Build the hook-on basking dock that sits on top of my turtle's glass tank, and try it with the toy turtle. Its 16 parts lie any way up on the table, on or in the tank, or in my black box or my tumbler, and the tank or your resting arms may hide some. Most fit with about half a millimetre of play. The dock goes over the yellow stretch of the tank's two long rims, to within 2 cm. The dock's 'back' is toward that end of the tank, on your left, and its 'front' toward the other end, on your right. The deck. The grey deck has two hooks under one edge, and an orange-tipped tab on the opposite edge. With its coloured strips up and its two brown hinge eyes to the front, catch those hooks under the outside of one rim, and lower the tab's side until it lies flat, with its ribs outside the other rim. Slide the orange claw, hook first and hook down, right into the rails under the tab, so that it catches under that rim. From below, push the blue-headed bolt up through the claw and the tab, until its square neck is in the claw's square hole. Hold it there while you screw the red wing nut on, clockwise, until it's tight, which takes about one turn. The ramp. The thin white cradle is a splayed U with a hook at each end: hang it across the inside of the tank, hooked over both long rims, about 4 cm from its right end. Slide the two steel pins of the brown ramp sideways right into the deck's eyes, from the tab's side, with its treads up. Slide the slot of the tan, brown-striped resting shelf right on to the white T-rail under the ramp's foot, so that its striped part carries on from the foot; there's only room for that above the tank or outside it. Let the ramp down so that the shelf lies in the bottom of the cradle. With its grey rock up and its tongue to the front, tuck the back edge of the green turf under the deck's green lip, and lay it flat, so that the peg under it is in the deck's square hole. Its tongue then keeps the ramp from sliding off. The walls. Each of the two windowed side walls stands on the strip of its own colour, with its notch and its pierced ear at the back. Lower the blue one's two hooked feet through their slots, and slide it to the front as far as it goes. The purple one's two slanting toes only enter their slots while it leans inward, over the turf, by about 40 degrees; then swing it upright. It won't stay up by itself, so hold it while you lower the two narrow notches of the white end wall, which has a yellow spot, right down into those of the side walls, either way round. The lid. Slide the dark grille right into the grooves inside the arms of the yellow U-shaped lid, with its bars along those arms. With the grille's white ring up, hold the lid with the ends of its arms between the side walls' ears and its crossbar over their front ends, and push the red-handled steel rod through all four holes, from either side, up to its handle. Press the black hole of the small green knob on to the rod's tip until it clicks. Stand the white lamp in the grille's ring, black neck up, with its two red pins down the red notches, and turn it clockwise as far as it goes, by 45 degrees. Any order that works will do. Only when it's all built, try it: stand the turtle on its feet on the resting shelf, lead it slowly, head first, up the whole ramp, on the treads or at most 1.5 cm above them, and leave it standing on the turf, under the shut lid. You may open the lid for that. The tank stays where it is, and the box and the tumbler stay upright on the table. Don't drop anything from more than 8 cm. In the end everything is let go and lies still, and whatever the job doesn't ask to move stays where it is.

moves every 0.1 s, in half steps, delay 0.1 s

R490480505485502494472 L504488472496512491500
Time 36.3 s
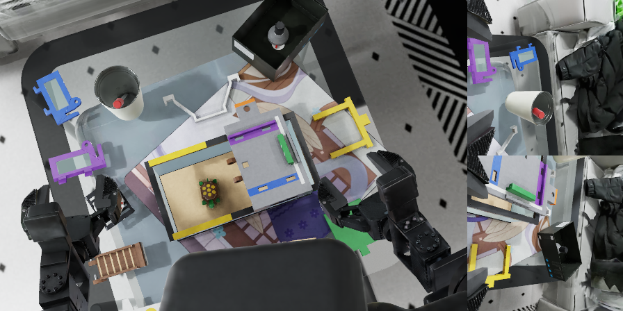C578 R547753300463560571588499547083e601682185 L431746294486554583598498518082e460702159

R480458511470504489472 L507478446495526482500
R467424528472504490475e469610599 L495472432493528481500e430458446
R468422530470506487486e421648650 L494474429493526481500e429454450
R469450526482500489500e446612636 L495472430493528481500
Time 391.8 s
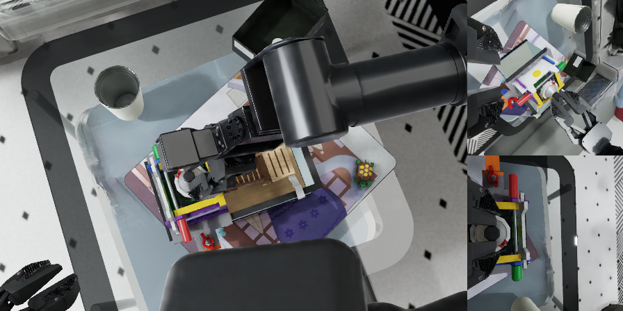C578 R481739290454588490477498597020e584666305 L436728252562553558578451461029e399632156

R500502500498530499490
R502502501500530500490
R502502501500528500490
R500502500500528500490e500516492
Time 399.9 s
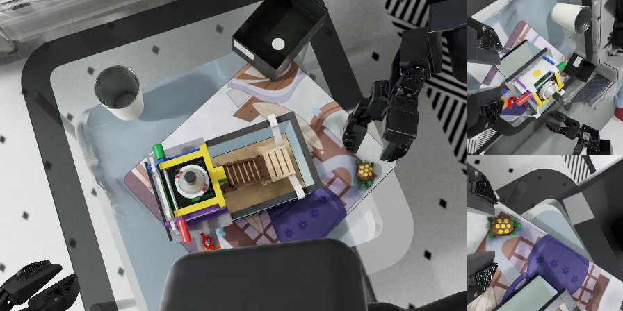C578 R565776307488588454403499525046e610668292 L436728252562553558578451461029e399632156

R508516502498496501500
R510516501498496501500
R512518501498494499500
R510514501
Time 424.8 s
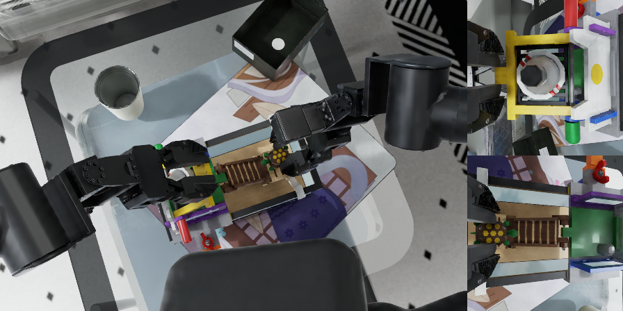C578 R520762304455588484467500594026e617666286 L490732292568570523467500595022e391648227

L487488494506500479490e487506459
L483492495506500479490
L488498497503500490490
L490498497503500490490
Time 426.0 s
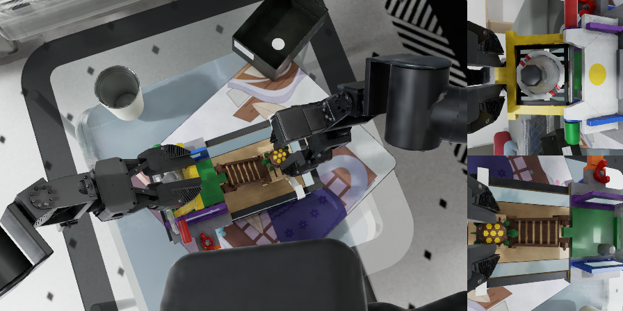C578 R520763304455588484467500594026e617666286 L485728291583548528468500595022e388652215

R501514498
R501524498
R499520496500502500490
R499516498
R499514498502500501490
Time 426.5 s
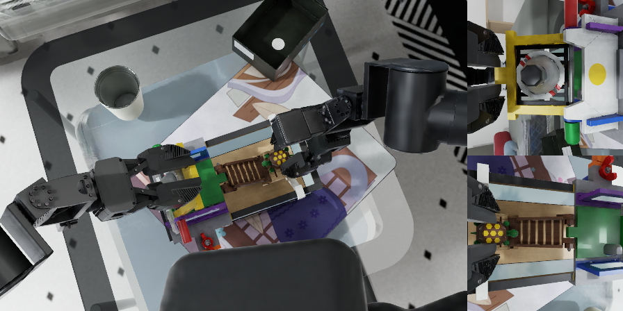C578 R521766304455588485468499595026e617667286 L485728291583548528468500595022e388652215

R499516498
R499514498
R499512498
R498512499
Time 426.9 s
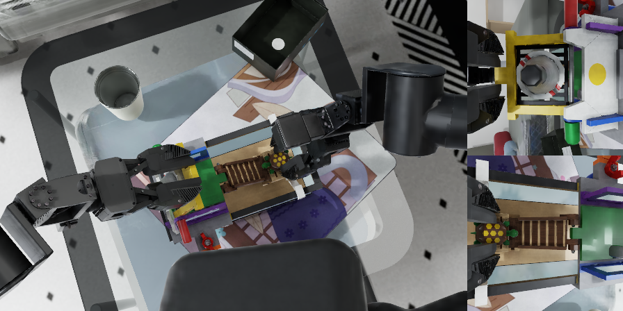C578 R521769304455588486468499595026e616669285 L485728291583548528468500595022e388652215

R496510499
R498508499
hold
hold
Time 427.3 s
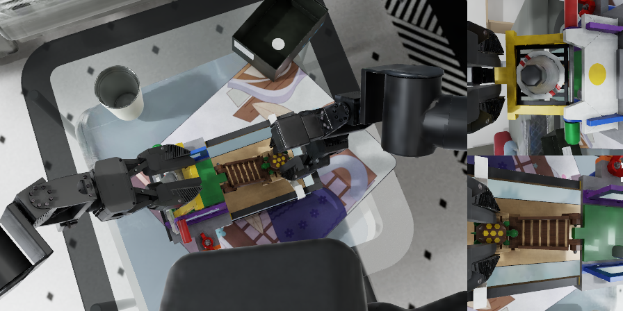C578 R521770304455588486467499595026e616669285 L485728291583548528468500595022e388652215

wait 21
R501498498498500506490
R501496498497500512490
R502494499494502515490
R496494499493502517490
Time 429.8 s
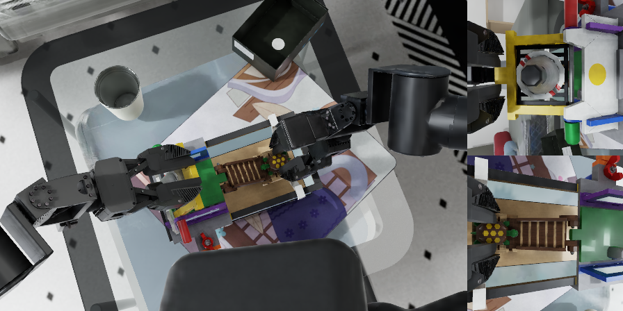C578 R520770303449584483467498594026e618669284 L485728291583548528468500595022e388652215

R496496501496500515490
R494498500496500515490
R494496500494502515490
R494498500494502515490
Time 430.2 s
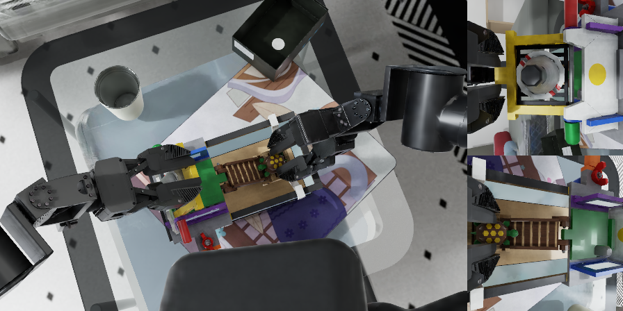C578 R519769303439577480467498595026e619669282 L485728291583548528468500595022e388652215

R494496500496500515490
R494498498494500515490
R492498498493500517490
R492498498493500517490
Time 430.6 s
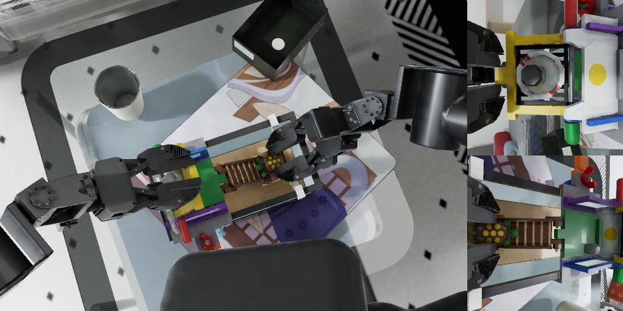C578 R517768302431568477467498594026e619671281 L485728291583548528468500595022e388652215

R492498498494502515490
R492498500496502515490
R492496500495500517490
R492498500494500515490
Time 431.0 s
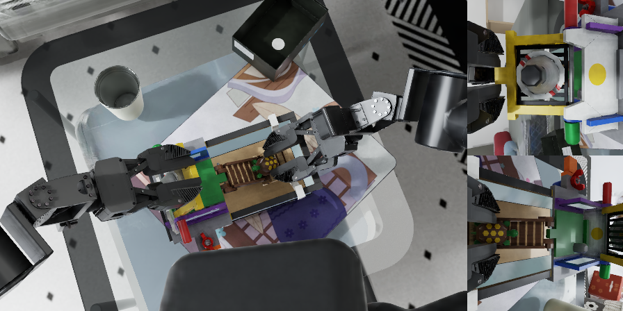C578 R515768301423559475467498595026e617675280 L485728291583548528468500595022e388652215

R492498500494502515490
R492498500493500517490
R492498498494500515490
R489498501496502515490
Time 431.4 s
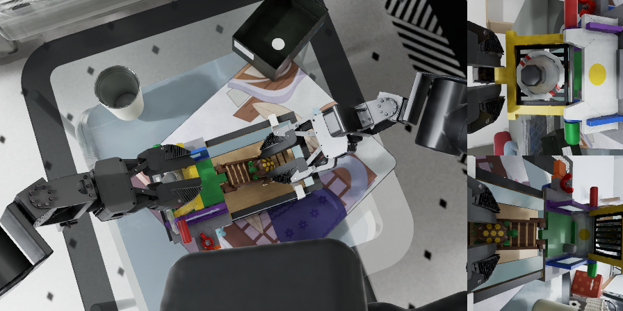C578 R514767301417549472468499595026e614679279 L485728291583548528468500595022e388652215

R488494499497502512490
R488494499
R485488500
R482484497
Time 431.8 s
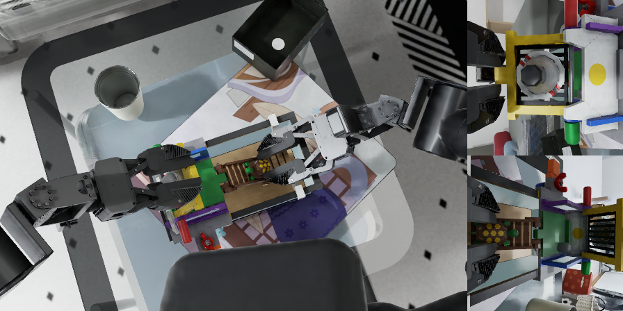C578 R512767300415545472469499595026e613682278 L485728291583548528468500595022e388652215

R484484499e502502494
R484484499e501504496
R483484495
R483484495
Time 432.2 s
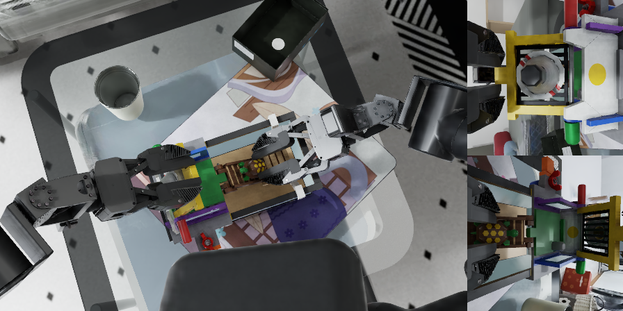C578 R509765299415544472469499595026e613682278 L485728291583548528468500595022e388652215

R485486496
R484486497
R484484497
R484484499
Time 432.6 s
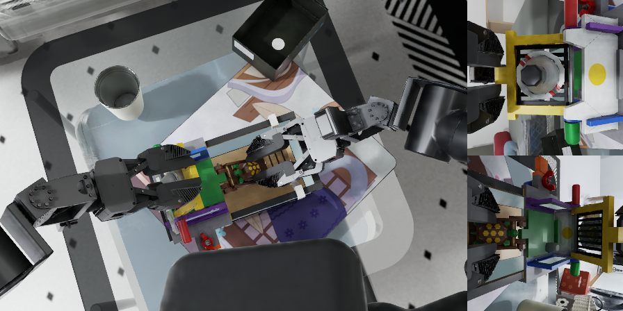C578 R507763298415544472469499595026e614681278 L485728291583548528468500595022e388652215

R484484497
R484482497
R486482498
R486482498
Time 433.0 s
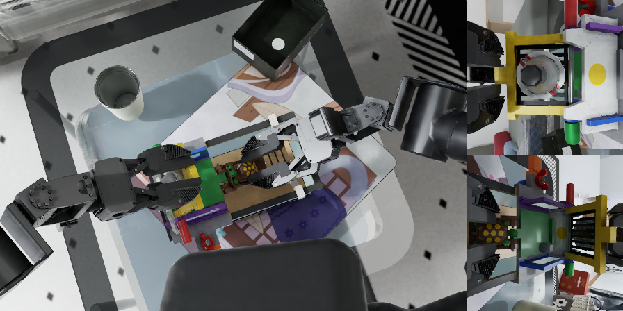C578 R504761297415544472469499595026e614680278 L485728291583548528468500595022e388652215

R484484497
R484484497
R482486497501498496490
R482488497502500492490
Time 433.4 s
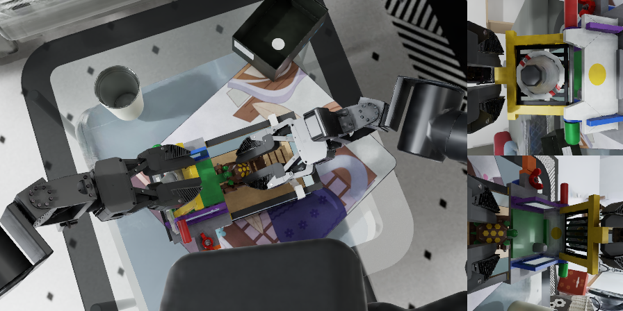C578 R502760297416546472468500595026e614679279 L485728291583548528468500595022e388652215

R480484496505500491490
R483486493505498489490
R483484495506498487490
R482484497506498487490
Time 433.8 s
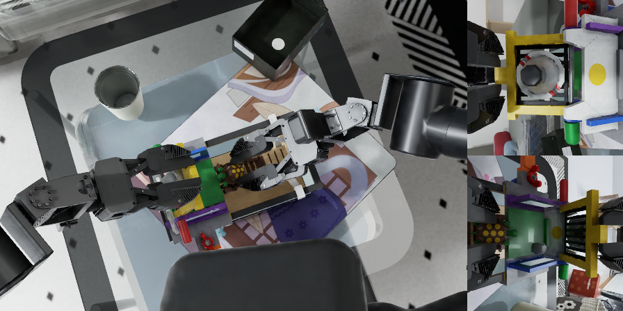C578 R500759296420555474469499595026e615677281 L485728291583548528468500595022e388652215

R481482494506498487490
R483482495506500487490
R483482493506498487490
R483484493506498487490
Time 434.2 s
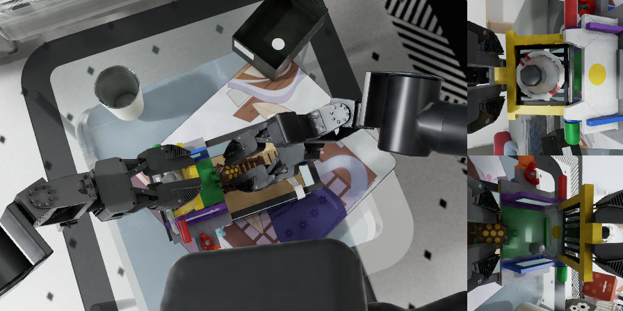C578 R497757295427564476468499595026e614675283 L485728291583548528468500595022e388652215

R479484494506498487490
R479486494506498487490
R479488494506498487490
R479490492506498487490
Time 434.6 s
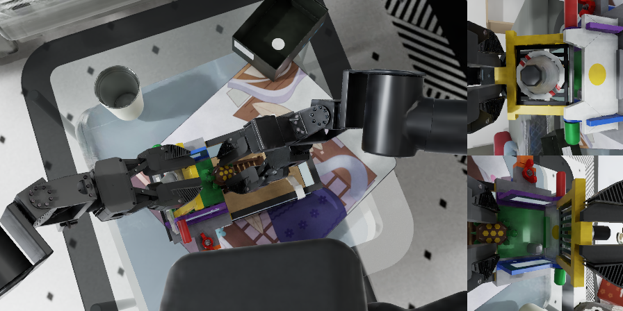C578 R495756295435573479468499595026e611674287 L485728291583548528468500595022e388652215

R478490491506500487490
R479492492506500487490e469514514
R480490490506498487490e464516515
R479490492506498487490
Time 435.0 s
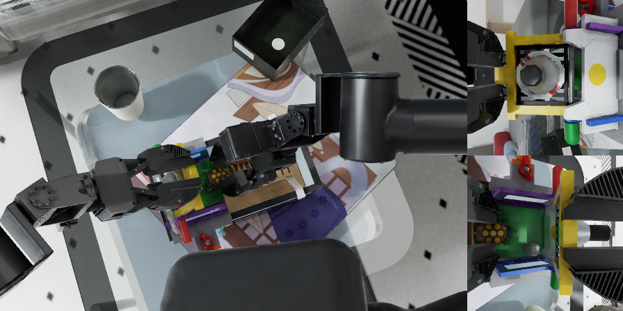C578 R492756293443580482468499595026e604676290 L485728291583548528468500595022e388652215

R479488494506498487490
R479490494506498487490
R479490492503498490490
R480492490502500492490
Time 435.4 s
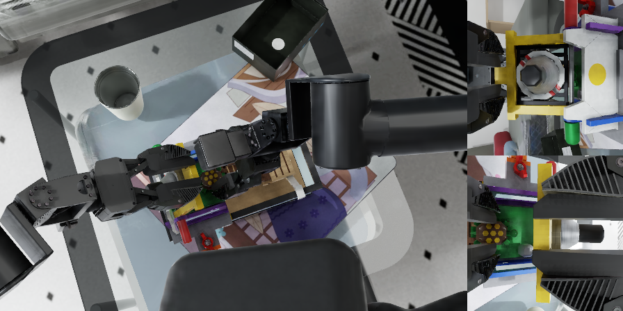C578 R488755292451586484467499595026e597678293 L485728291583548528468500595022e388652215

R481494492
R479494492
R488494497
R496502501
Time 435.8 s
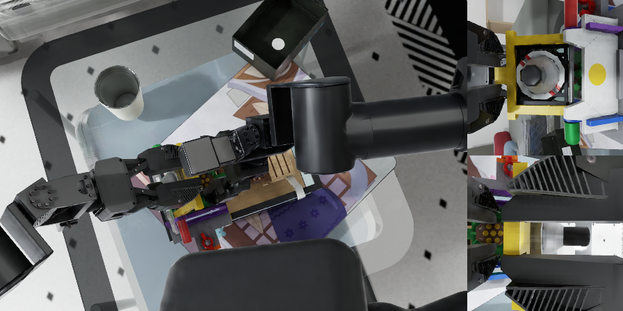C578 R485755291453587485468499595026e592680294 L485728291583548528468500595022e388652215

R498508501
R498512501
R498512499
R499508498
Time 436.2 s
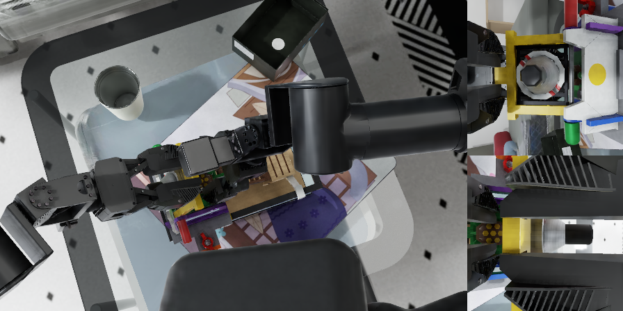C578 R485757291453587485468498595026e592680294 L485728291583548528468500595022e388652215

hold
hold
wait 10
R502502499500500500514
R502502499500500500507
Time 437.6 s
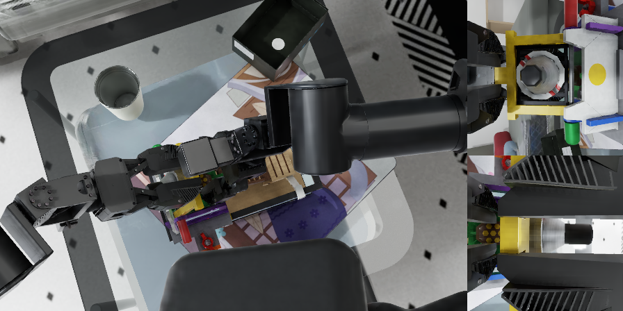C578 R484757291452587486468498595026e592681294 L485728291583548528468500595022e388652215

R502502499500500500505
hold
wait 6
R504490501
R507482504498498499500
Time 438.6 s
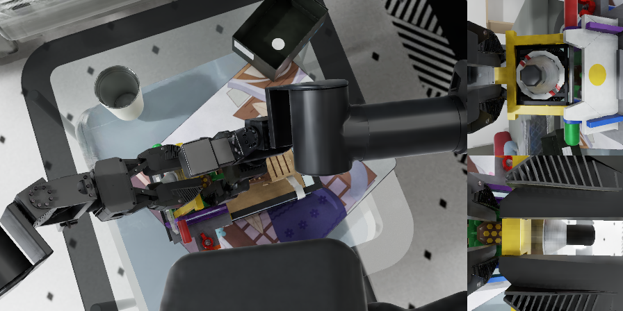C578 R485757291453587486468498595031e593680294 L485728291583548528468500595022e388652215

R515462506
R519444514
R523438515
R521438512
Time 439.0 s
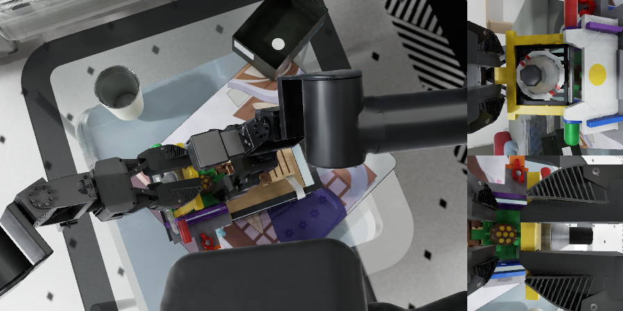C578 R490749292453587484467500594031e597675295 L485728291583548528468500595022e388652215

R539454518502500501519
R553468526502500501519
R550480523502500501515
R548480520501498502506
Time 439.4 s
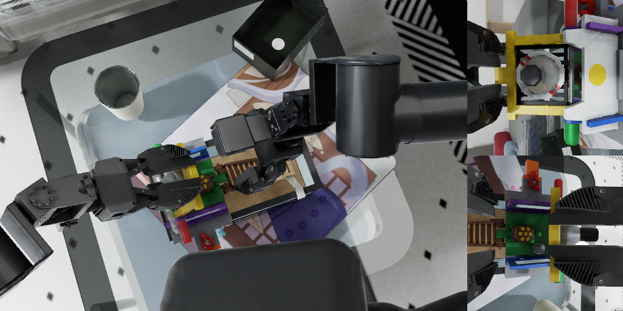C578 R501743296454587485468500595049e607669293 L485728291583548528468500595022e388652215

R554478522
R551482525
R548480520 L508508502496500513490
R556478523e549470467 L515514504493500525490
